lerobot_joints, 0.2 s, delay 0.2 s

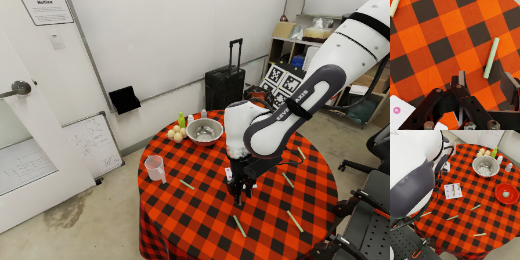R joints -27 44 37 -120 -19 136 29, 472 149 94, -34 19 -92, 14 98 15, 50. Camera 304 512 709, 59 -52 -62, -69 -73 -4
{"j1.pos": -27.1, "j2.pos": 43.5, "j3.pos": 37.5, "j4.pos": -119.8, "j5.pos": -19.2, "j6.pos": 136.4, "j7.pos": 28.8, "grip.pos": 56}

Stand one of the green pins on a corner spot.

{"j1.pos": -18.7, "j2.pos": 57.0, "j3.pos": 33.0, "j4.pos": -101.9, "j5.pos": -12.3, "j6.pos": 121.0, "j7.pos": 39.7, "grip.pos": 56}
